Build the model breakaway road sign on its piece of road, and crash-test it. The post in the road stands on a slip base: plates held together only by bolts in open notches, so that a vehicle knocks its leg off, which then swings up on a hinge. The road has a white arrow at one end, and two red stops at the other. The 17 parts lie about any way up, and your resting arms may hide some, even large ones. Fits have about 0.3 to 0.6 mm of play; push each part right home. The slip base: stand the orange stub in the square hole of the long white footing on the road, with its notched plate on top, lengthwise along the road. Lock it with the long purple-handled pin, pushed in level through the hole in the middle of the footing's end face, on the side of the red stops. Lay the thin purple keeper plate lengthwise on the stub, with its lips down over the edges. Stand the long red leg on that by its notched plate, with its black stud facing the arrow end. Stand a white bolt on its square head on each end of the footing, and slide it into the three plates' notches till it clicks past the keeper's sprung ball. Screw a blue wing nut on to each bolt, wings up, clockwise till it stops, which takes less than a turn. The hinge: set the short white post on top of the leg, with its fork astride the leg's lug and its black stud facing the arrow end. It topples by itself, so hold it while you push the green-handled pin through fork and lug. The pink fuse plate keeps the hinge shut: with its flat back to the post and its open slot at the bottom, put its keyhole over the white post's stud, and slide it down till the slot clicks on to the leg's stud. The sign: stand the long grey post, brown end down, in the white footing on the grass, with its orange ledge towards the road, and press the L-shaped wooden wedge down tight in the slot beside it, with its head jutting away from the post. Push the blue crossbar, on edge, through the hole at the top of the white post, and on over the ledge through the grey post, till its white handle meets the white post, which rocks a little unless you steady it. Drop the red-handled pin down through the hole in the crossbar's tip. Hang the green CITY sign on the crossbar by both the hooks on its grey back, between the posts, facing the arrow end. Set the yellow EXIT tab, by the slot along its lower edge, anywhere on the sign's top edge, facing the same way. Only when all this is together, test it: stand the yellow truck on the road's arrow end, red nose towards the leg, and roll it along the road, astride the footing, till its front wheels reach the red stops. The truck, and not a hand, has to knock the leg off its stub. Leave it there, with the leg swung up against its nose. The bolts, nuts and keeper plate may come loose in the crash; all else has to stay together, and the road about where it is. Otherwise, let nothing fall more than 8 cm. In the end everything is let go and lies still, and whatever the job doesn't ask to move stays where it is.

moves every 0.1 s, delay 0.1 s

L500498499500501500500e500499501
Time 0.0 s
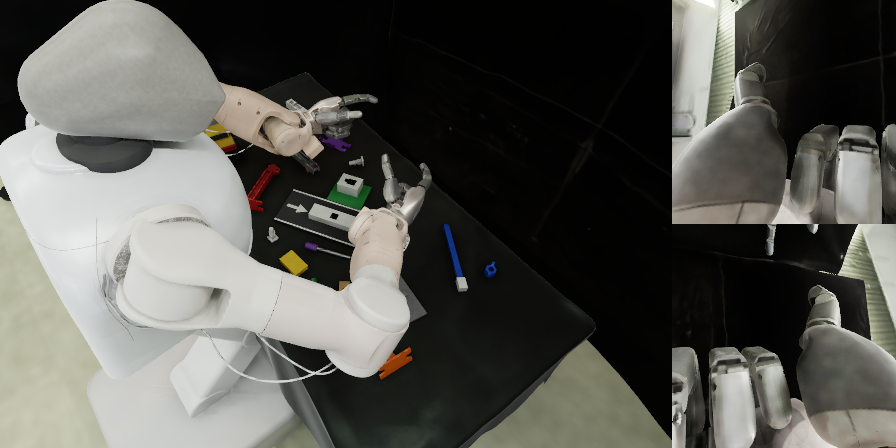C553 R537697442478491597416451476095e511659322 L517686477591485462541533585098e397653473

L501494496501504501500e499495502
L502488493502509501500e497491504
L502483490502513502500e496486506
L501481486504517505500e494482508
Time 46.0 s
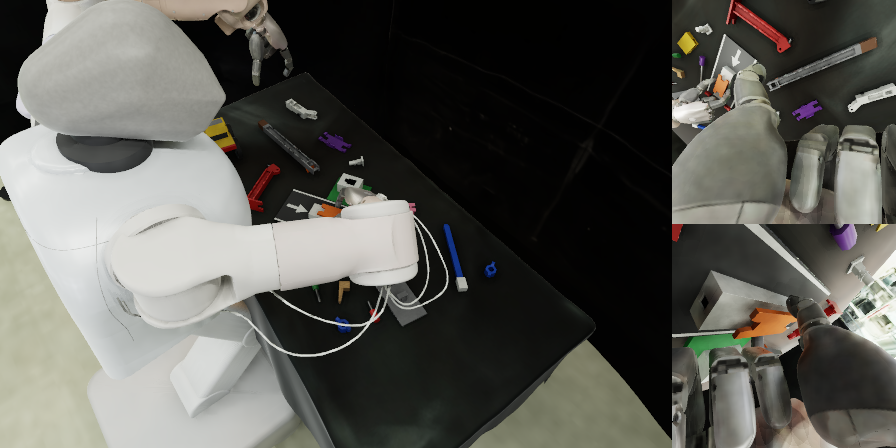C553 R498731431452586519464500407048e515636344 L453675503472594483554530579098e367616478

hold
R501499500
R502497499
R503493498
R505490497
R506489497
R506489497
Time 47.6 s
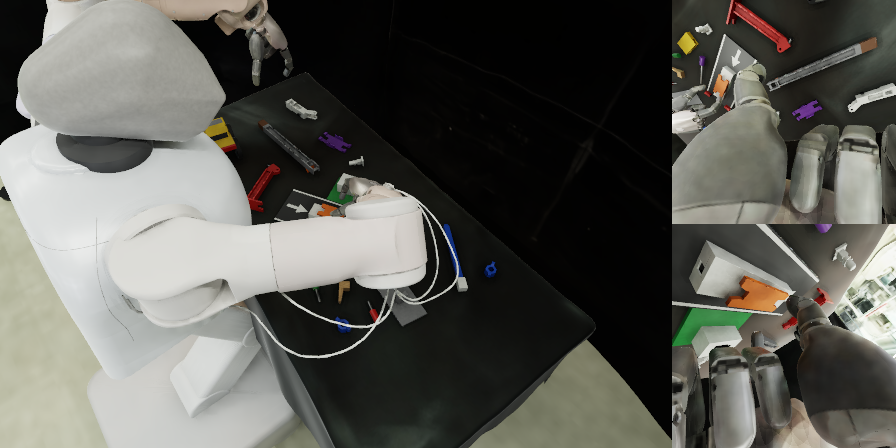C553 R501719430452586519464500407048e517629339 L453675503472594483554530579098e367616478

R501498500
hold
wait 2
R498503495499500498500e500498497
R491510481496499494500e501495491
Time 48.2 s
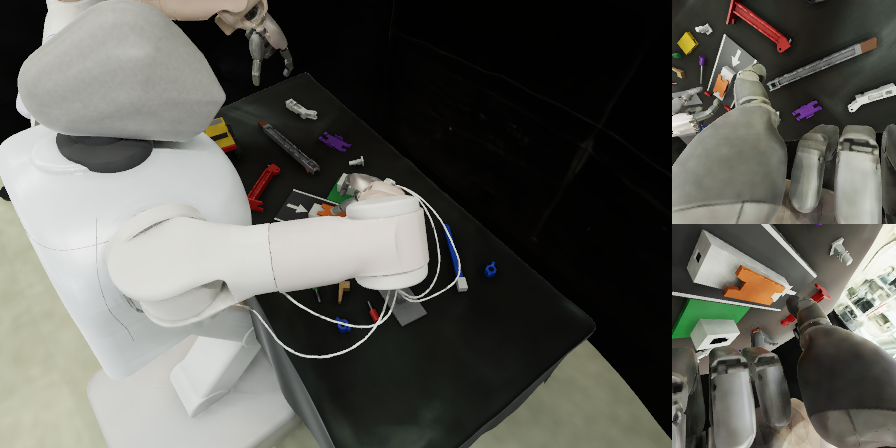C553 R501718430453586518464500407048e517627337 L453675503472594483554530579098e367616478

R484515467495499491500e502491485
R479514460495499490500e502490481
R477509461497498490500e501490480
R479503468499498492500e501492482
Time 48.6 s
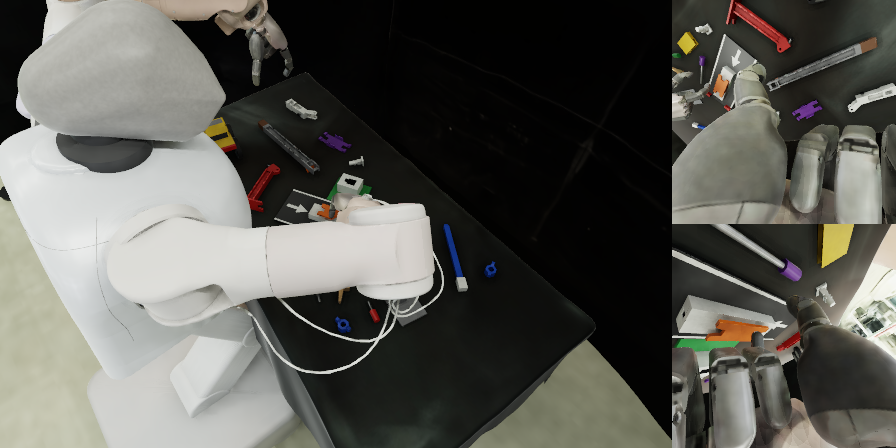C553 R493724415464593511466498406048e518624331 L453675503472594483554530579098e367616478

R486499481500500496500e500495488
R495499493e500498495
hold
hold
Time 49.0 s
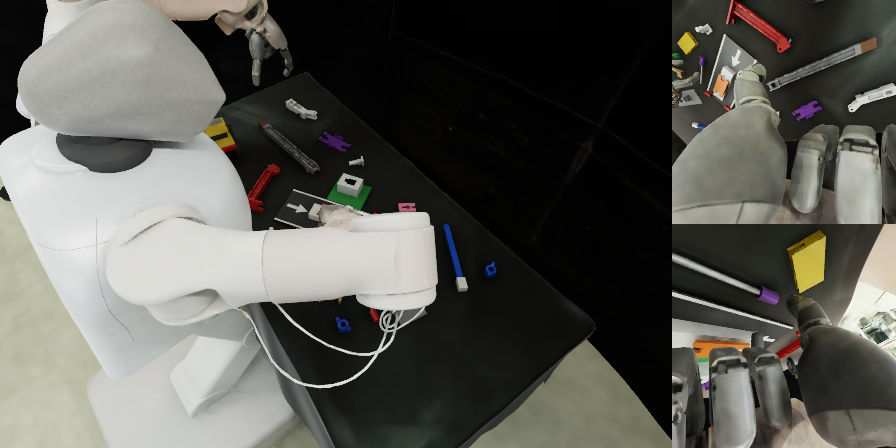C553 R488724408469595510467499406048e518622327 L453675503472594483554530579098e367616478

hold
hold
R498506501500500499481
R496511502500500499481
R495513502500500500494
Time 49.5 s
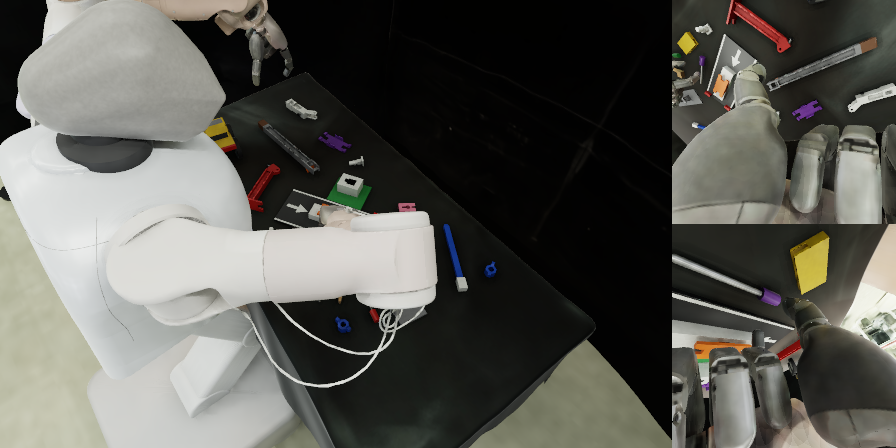C553 R488726408470595511466500406035e518623328 L453675503472594483554530579098e367616478

R496511502
R496511502
R496511502
R496510501
